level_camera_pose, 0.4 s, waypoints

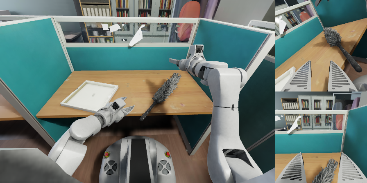R 278 280 686, -2 26 97, 100 0 2, 119. L -44 470 481, 44 36 82, 67 47 -57, 60. Base. Camera 561, 1 62 78, 100 -2 0
R569570421498526597600500502119 L489618370544536582567547443060 B500500500

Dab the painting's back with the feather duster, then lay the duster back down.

R570570421 L521621376555529578581504442060
